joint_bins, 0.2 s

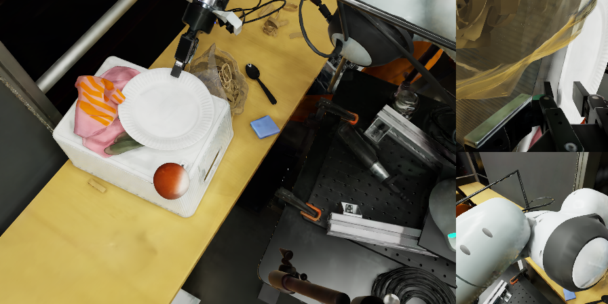R joints -6 69 -21 -61 73 90 -62, 707 -14 191, 2 85 -53, -28 51 81, 28. Camera 333 414 945, 19 -36 -91, -88 -47 0

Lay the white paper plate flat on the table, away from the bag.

128 127 128 127 128 128 128 1
